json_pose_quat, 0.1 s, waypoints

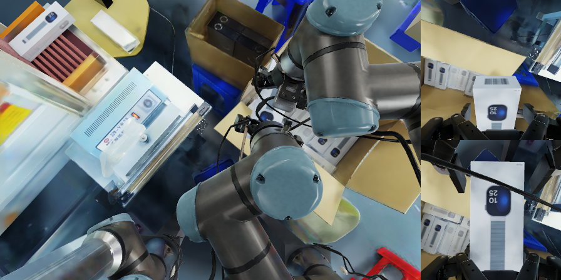R 548 -79 248, 0 0 -100, 31 95 0, 77. L 455 -48 277, 42 -13 -90, 31 95 1, 88. Camera 343 73 780, 14 3 -99, 5 -100 -2
{"right": {"position": [0.548, -0.079, 0.248], "rotation": [0.002, 0.157, 0.988, 0.000], "gripper": 0.077}, "left": {"position": [0.455, -0.048, 0.277], "rotation": [0.226, 0.155, 0.961, -0.033], "gripper": 0.088}}

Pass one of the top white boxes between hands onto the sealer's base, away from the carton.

{"right": {"position": [0.548, -0.079, 0.249], "rotation": [0.002, 0.155, 0.988, 0.000], "gripper": 0.062}, "left": {"position": [0.459, -0.049, 0.269], "rotation": [0.225, 0.151, 0.962, -0.032]}}
